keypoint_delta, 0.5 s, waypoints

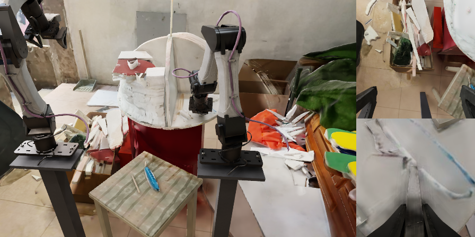R 106 583 1021, 9 80 60, 99 -1 -14, 17. L -481 258 966, 1 88 48, 100 2 -5, 90. Camera 1158, 0 52 85, 100 0 0

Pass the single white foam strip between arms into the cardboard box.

R499477501515500498481500503 L533527470519494492523495526
